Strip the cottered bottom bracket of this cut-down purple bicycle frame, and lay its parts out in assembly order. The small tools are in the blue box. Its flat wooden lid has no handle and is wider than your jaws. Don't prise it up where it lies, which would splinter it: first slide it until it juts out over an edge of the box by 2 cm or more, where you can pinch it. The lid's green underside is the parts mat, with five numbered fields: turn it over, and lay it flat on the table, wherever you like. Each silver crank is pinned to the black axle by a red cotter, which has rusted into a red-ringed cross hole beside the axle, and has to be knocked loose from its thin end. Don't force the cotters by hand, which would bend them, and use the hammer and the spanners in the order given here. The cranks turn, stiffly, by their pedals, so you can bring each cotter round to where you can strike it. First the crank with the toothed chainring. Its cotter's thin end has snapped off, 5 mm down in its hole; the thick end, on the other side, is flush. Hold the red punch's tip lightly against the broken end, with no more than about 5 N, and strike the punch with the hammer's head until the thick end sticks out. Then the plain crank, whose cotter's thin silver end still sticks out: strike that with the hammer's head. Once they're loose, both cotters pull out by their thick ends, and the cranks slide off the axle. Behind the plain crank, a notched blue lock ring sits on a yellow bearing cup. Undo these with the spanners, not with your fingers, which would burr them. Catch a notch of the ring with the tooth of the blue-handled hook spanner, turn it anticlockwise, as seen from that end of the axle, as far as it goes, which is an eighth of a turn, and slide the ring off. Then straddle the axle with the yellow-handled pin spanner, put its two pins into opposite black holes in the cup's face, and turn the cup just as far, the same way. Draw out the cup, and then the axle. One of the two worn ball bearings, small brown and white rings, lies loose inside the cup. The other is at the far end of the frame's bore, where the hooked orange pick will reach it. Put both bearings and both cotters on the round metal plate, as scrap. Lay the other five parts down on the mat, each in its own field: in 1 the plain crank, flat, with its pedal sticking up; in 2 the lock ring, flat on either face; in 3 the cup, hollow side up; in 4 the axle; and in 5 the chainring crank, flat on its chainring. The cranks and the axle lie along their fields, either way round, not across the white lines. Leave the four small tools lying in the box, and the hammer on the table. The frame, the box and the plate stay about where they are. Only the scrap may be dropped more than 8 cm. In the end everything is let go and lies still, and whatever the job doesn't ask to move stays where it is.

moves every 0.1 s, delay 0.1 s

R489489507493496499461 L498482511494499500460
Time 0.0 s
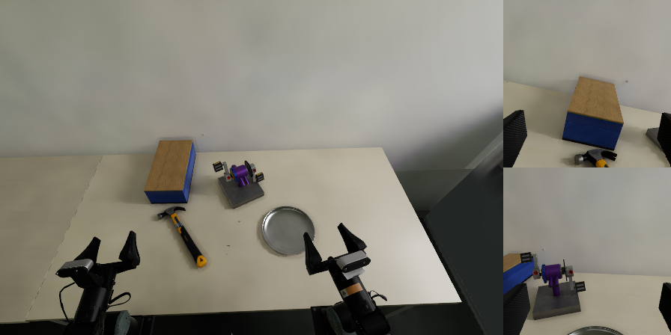C550 R546657330471495595595509530100 L405661327495503600598481506100

R478478515486491499461 L497463522488499501460
R470473522484490498476 L496455531487499501460
R468476525485491498495 L496459534489499501474
R469483526486492498500 L496468534490499501488
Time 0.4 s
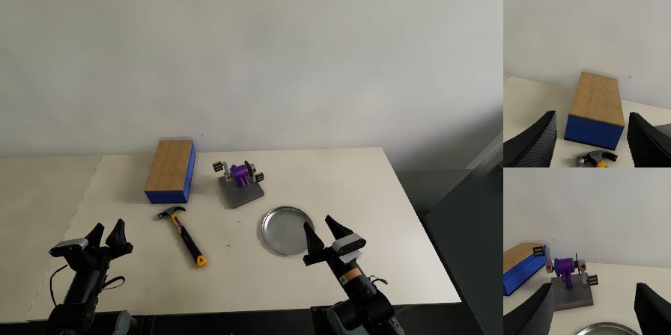C550 R539649335462510592592512537062 L404650335494517598598482509043

R467488526487494497500 L496475535490499501500
R466491526488494497500 L496478537491499501500
R465493527490495496500 L496481538492499501500
R474496520493497496500 L496485528494500500500
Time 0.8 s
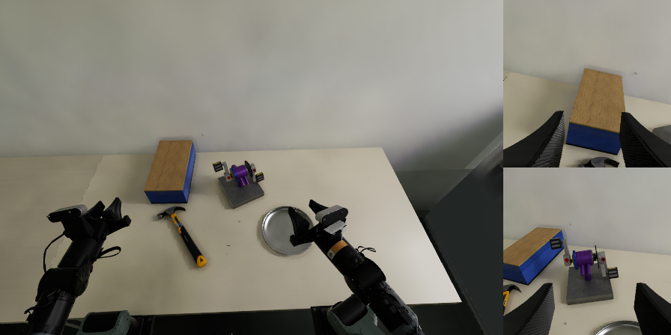C550 R528645344455524586589516542062 L403643347493528596598484512041

R473499519494498496500 L496489530494500500500
R469502521494497495500 L496491534493500500500
R464502524493497495500 L496492540493500499500
R473501518495497496500 L497493530495499499500
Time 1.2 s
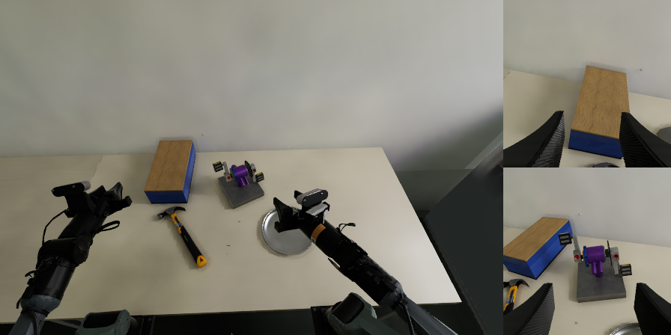C550 R518645350453532582588516544062 L401641357493537593598486512041

R472504517496498496500 L497495530495499499500
R468508518495497495500 L497498535494499499500
R463508521495497496500 L497498540494500500500
R473506516497497495500 L498498530496500500500
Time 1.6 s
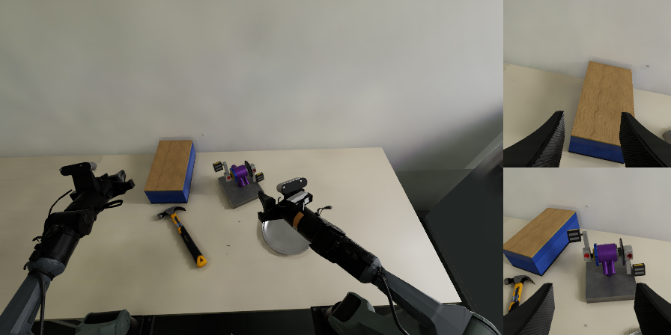C550 R507647356452539578588516546062 L400642369493544589598487514041

R472510514497498495500 L498501530495500500500
R468511514497498495500 L498504534495500499500
R462513516496498495500 L497506540494501499500
R473510512497498496500 L498504529496501500500
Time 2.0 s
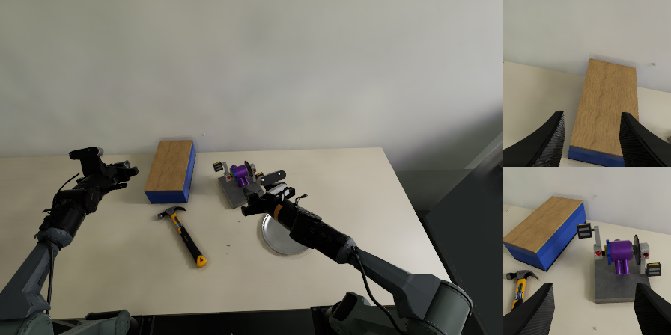C550 R499650360452544576587514547062 L399644378493550586598488514041

R472512511498498496500 L497506528496500499500
R469515511498498496500 L497508531495500499500
R462518512497498496500 L497511537494500499500
R473514509498498496500 L497508527496500499500
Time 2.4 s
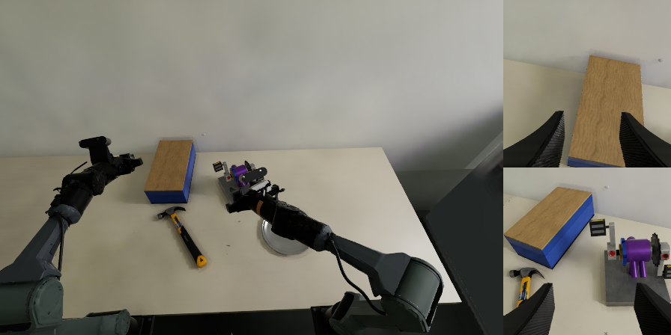C550 R487655364452549573587514548062 L399649389495556582598489514041

R473515508499498496500 L497511526496500499500
R470518507499498495500 L497514529496500499500
R463521508498498495500 L497517535495500498500
R473516506499498496500 L497512526496500498500
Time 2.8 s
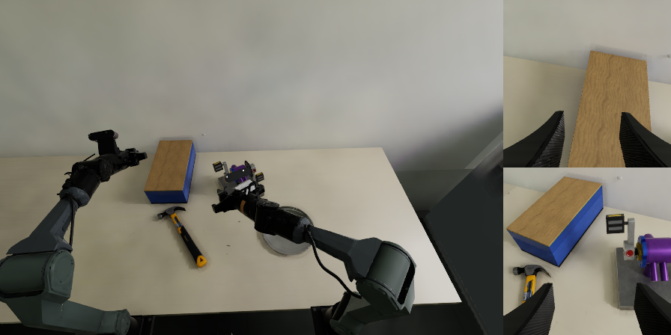C550 R477661366452553570586512550062 L398655398495562579599490514041

R474517505500498496500 L497514524496500499500
R471520504500498496500 L497516526496500499500
R465524504500498496500 L497520531496500499500
R474519503500499497500 L497515523497500499500
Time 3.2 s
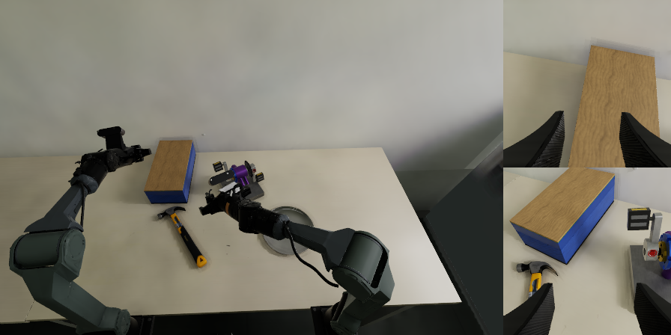C550 R469666367452555568585510551061 L397661405496566575599490514041

R475519502500499497500 L498517522497500499500
R473522501500499497500 L498519523497500498500
R467526500500498496500 L497524527496500498500
R476520500500498496500 L498518520497500498500
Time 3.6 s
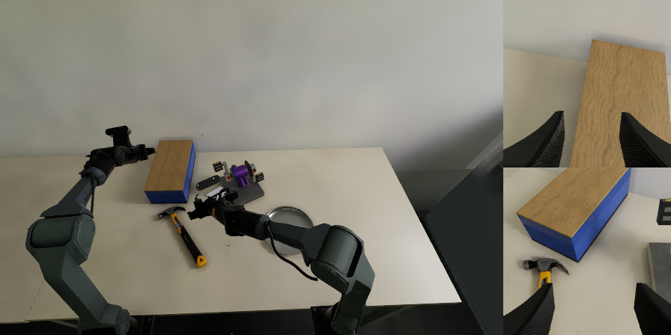C550 R459674366452557567584509553061 L397669412497570572599490514041

R477521499501499497500 L497519519497500499500
R475523499501498496500 L497521521496500499500
R469528497501498497500 L497526524496500499500
R477522497501498497500 L498520517497500499500
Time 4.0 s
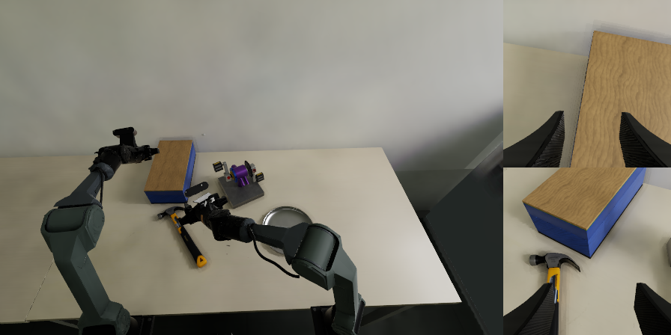C550 R450682366452559565583508555061 L396678419498573568599490513041

R478523496501499497500 L498522515497500499500
R477525496502499497500 L498524517497500498500
R474527495502498497500 L498526519497501498500
R480522495502499497500 L498521515497500498500
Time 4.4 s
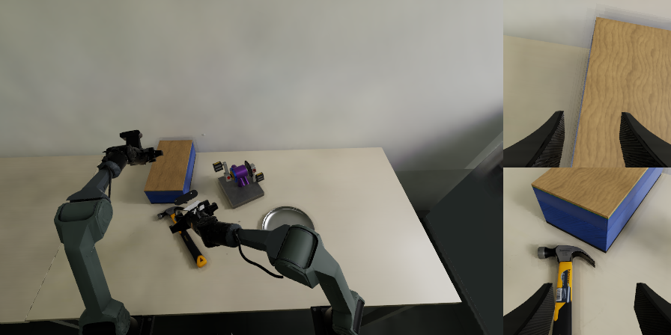C550 R441692363452560564582506557061 L396689424499577563599490513041

R484519496502499497500 L498510509
R486516497502499498500 L498499505
R487515497 L498494504
R489514497 L498493503
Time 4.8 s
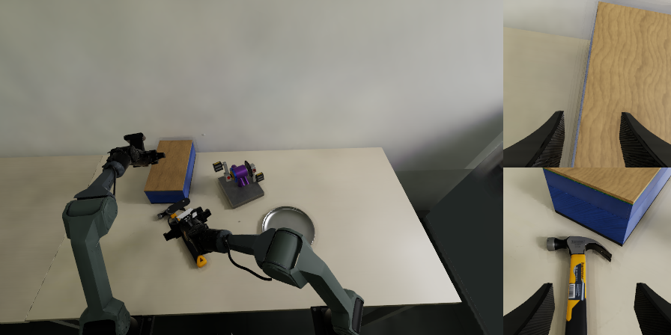C550 R437697361452561563582505558061 L396693426500579561599490512041

R491511497502499498500 L498494503
R492509498 L498495503
R493507499 L499495502
R494506499 L500498501
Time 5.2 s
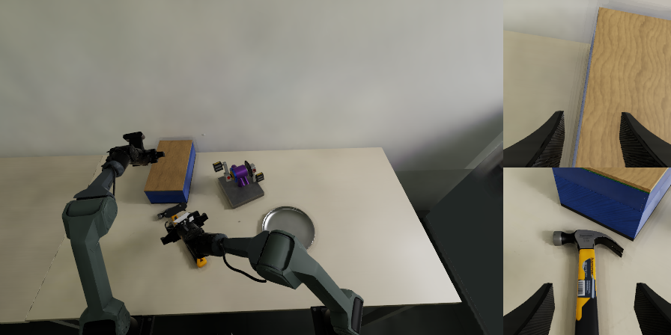C550 R434701360452561563581504558061 L395692426500578562599490513041

R495507499
R495507499
R496505500
R497502501
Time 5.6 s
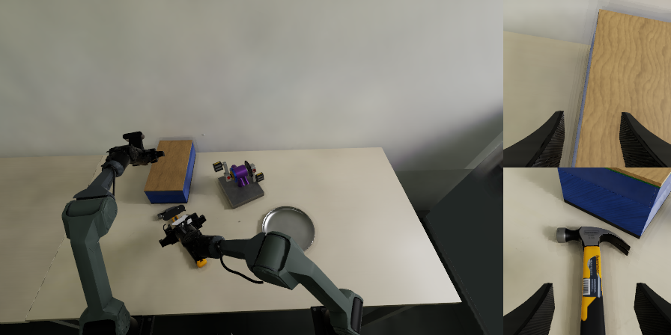C550 R432704359452561563581504559061 L395692426500578562599490513041

hold
hold
hold
hold
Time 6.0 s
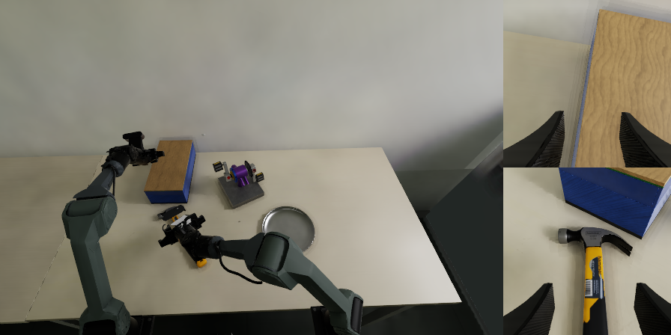C550 R432703359452561563581504558061 L395692426500578562599489513041

hold
hold
hold
hold
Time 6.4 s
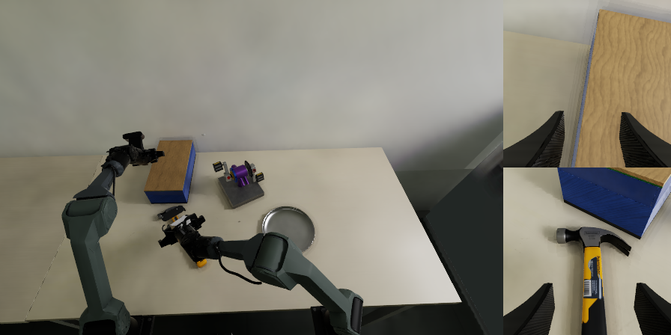C550 R432704360452561564581503558061 L395692426500578562599489513041

hold
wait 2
R497514505
R495525509500499499500
R495527510
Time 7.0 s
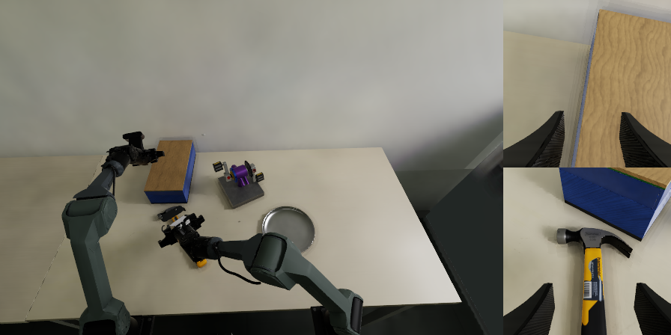C550 R431705360452560564581501559061 L395692426500578562599489513041

R496526508
R496521508
R496518507
R497515505
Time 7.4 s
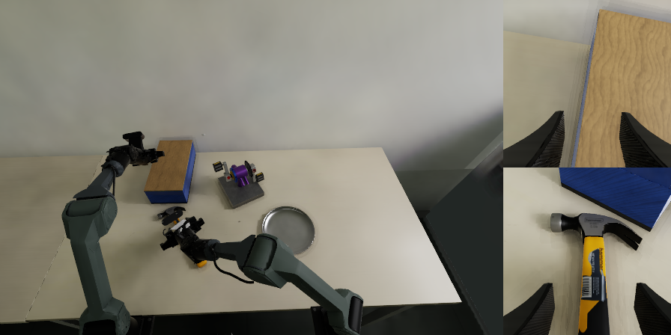C550 R429715362453561564580499560061 L395692426500578562599489513041

R498510504
R499508503
R499507502
R500508502
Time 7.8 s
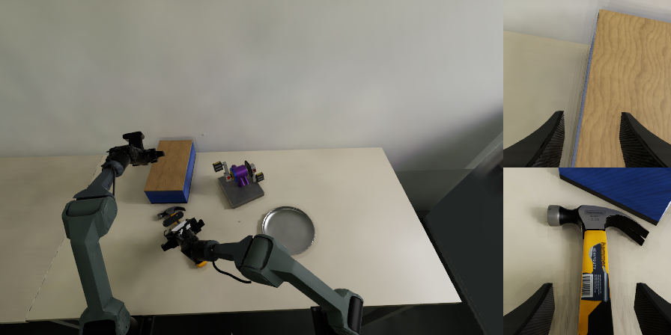C550 R429718363453561564580499560061 L395692426500578562599489513041

R500509502
R500510502
R500509502
R500506502
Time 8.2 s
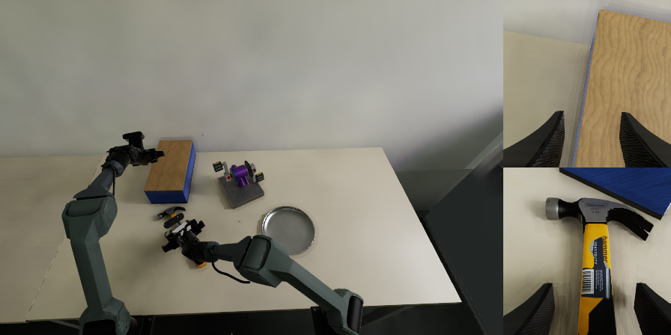C550 R429721363453561564580499560061 L395692426500578562599489513041

R500503502
hold
hold
hold
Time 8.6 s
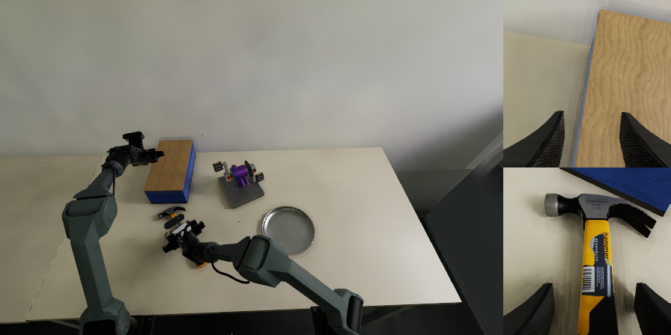C550 R429722363453561564580499560061 L395692426500578562599489513041

hold
R501500501499501500460
R500500500500500500460
R500500500500500500460
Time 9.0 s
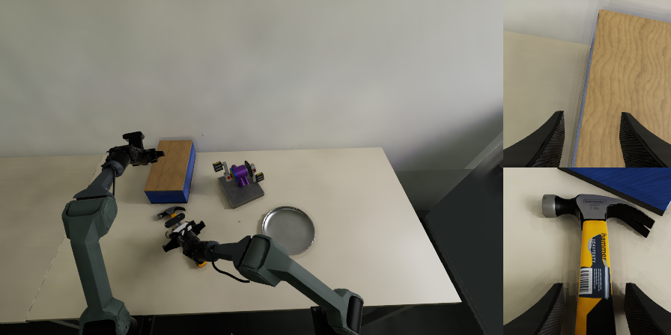C550 R429722363452561563580501560036 L395692426500578562599489513041

R501500499500500500474
R500500499500500500476
R500501499500500500476
R500500499500500500476
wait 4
R500487500 L502507501
R500473500 L505514502501501500500
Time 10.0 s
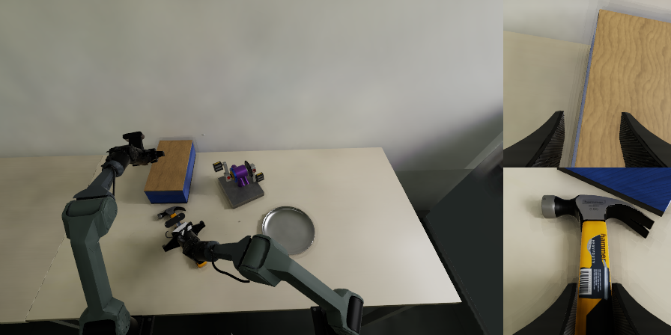C550 R429722363452561563580501560026 L395692426500578562599489513041

R500461500501500500490 L504519502
R498450502 L502524500
R506443506505493499490 L502523499
R514437510507486497490 L502520500
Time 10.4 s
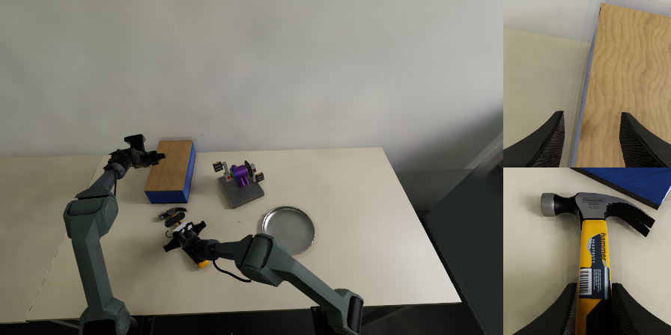C550 R431719362455566560579499561026 L395697427500578563598489514041

R523436515509483496490 L501515500
R527438518510483496490 L501512500
R522446515509486498490 L501510499
R522449511509486499490 L502510498
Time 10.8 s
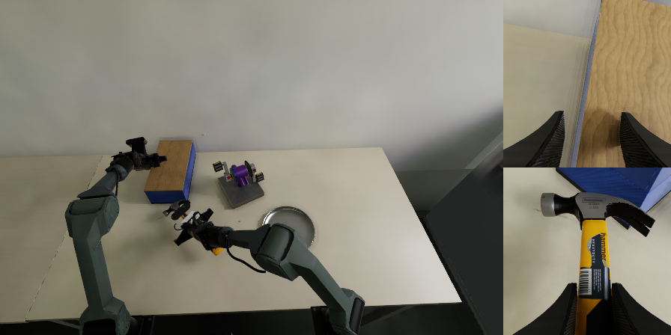C550 R442708366452567556567488573026 L395699427500577564598489513041

R522449508510485500490 L502510498
R522448506510485501490 L502511497
R523446507512485501490 L503510497
R525445508514485502490 L504510497
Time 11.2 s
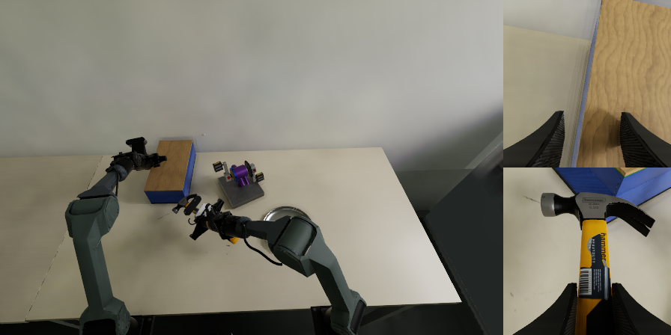C550 R451703368448567553557482580026 L395699427500576564598489513041

R527445508515486502490 L505510497
R528446507517487502490 L507510497
R529447506518488503490 L508510497
R529447505520488503490 L509509497
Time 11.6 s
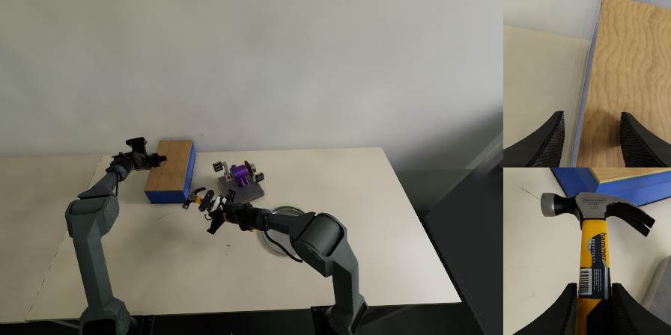C550 R463694370443564551545472585026 L395699428500576565598488514041

R516455505516492505490 L508509497498502502500
R516454506517494506490 L510509497498502502500
R519450506518494506490 L513509497
R523445505521493506490 L516509496
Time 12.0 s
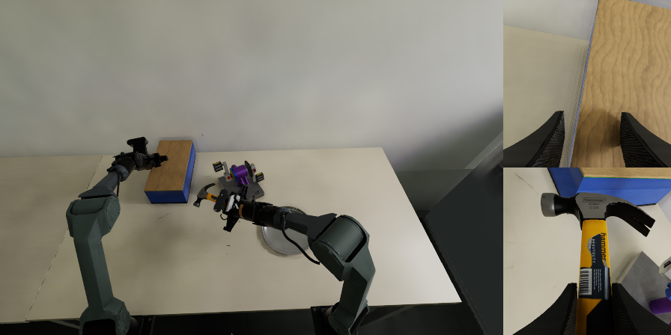C550 R474689371442561554537461584026 L397699428500576565598489514041

R526442507523494506490 L517509496
R527442508524495506490 L517509496
R524443507523495506490 L517509496
R525444507524497505490 L519509495
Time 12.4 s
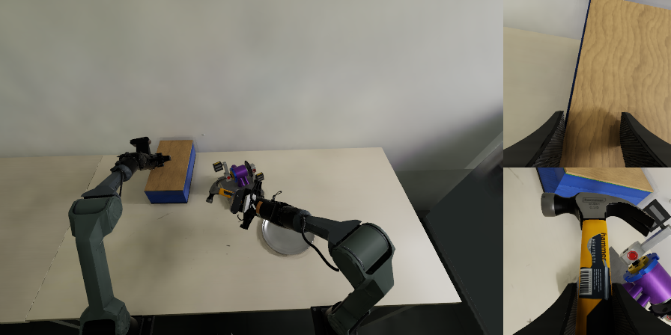C550 R486682373440553560532447579026 L399699428499576565598489514041

R526444507525498504490 L521509495498502500500
R524446506524498504490 L520509495498502500500
R526447507525499504490 L521509495497502500500
R528446506526500503490 L521509495497502500500
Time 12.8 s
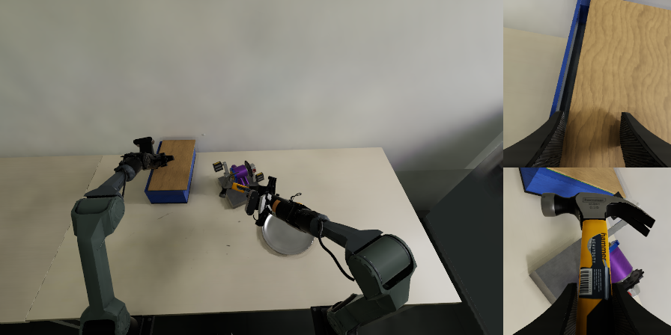C550 R499675374442544568529433568026 L403699428499576565598489514041

R524448506525500503490 L520509494497502501500
R526448506525502501490 L519510494497502501500
R529447506526503500490 L519510494497501501500
R525449505525503501490 L517510494497501501500
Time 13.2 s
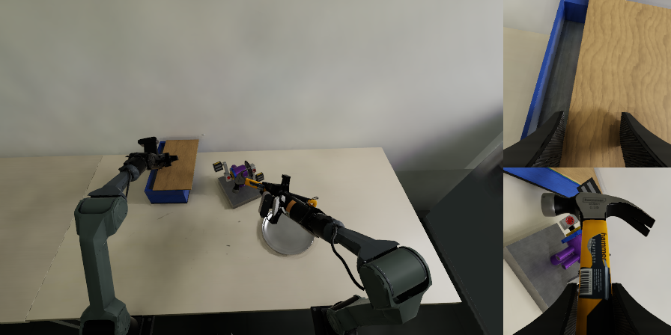C550 R511670375446536576527421556026 L407699428499576565598489514041

R528449505525504500490 L514510495497502501500
R531449504526505498490 L511510495497502501500
R526451504524505499490 L508510495497502501500
R528452503524506498490 L508510495497502500500
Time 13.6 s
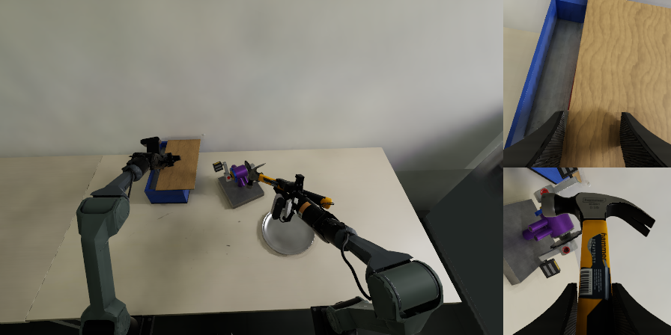C550 R521667376453530583524414544026 L409699428499576565598489514041

R532452502525507496490 L508510495497502500500
R527454502524506497490 L507510495497502501500
R530454502524507495490 L507509495497501501500
R534454501524509494490 L507509495497501500500
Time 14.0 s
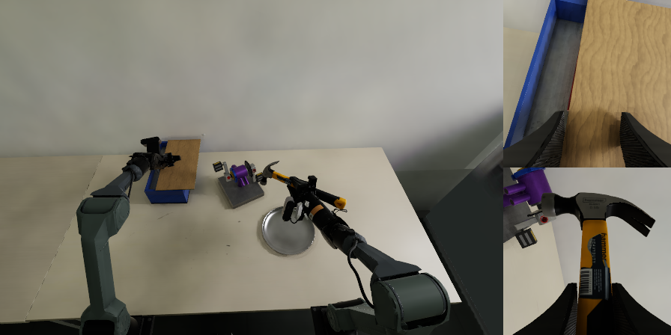C550 R532664376462523590519407531026 L409699428499576565598489514041

R528455501522508495490 L506508495497501500500
R529457500522508494490 L504508495497501500500
R530459500521509493490 L503508496
R530460500521509493490 L503508496
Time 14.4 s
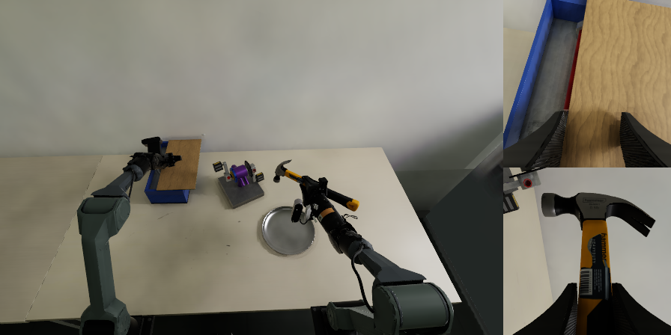C550 R543663375473518595511403521026 L410699428499576565599490513041

R520460501519506496490 L503508496
R516460501518505497490 L502507496
R515460501518504496490 L502507497
R515461501517504496490 L502506497
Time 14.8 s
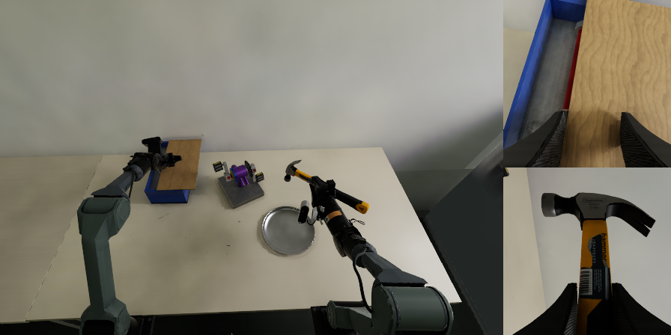C550 R550663375480515597507402517026 L410699428499576565599490513041

R514462501517504497490 L502506497
R511462501517503497490 L501506497
R510462501517503497490 L501506497
R509462501516503497490 L501506497
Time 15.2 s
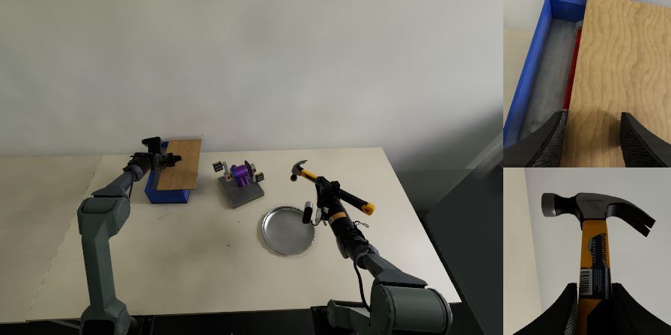C550 R554663375484514598503401514026 L410699428499576565599489513041

R510463501516503497490 L501506497
R509463501516503498490 L501506497
R506463502516502499490 L501506497
R503463502515501499490 L501506497
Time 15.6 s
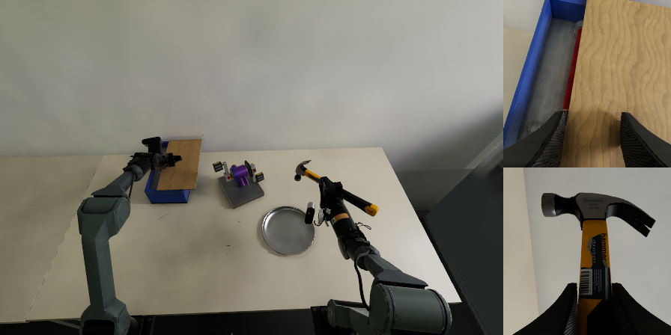C550 R556663375487513598501401513026 L410699428499576565599489513041

R502463502515501499490 L501506497
R501464502514500499490 L501506497
R501464502514500500490 L501506497
R501464503514500500490 L501506497
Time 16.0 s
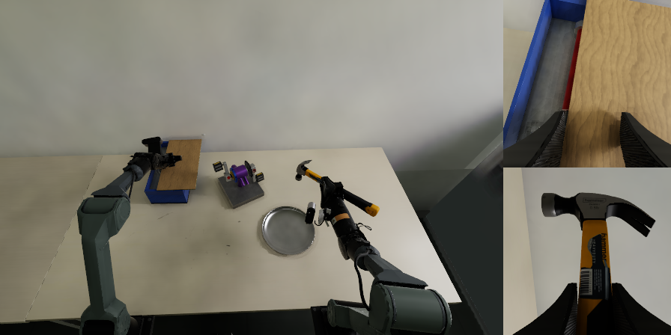C550 R557662375488512598501401512026 L410699428500576565599489513041

R500466503513500500490 L501506497
R500472502511500500490 L501506497
R500481501508500500490 L501506497
R499491500504500500490 L501506497
